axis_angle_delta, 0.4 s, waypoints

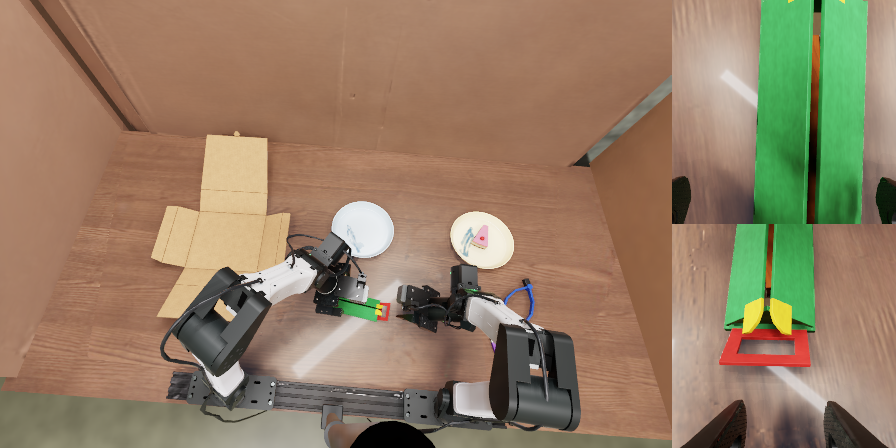R 223 -149 35, 11 67 -73, 99 -14 2, 38. L 248 8 35, -3 -44 -90, -99 14 -3, 87. Camera 17 28 932, 44 2 -90, 8 -100 2

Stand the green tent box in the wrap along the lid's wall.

right position: -1.2 -0.3 -2.2; rotation: 0.01 0.90 -0.44 1.5; gripper: 3.6
left position: -1.6 0.5 -3.2; rotation: 0.69 0.64 -0.34 2.8; gripper: 8.7
